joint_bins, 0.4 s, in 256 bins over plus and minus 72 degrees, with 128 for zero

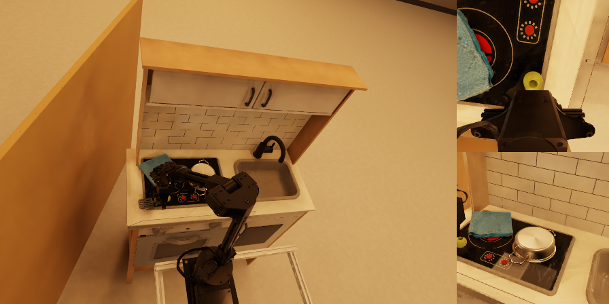R joints 29 7 37 0 46 109, 225 124 32, -1 -1 -100, -98 -18 1, 17. Camera -206 244 843, 57 -35 -75, -20 -94 29

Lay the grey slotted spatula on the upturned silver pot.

128 123 125 128 136 128 0
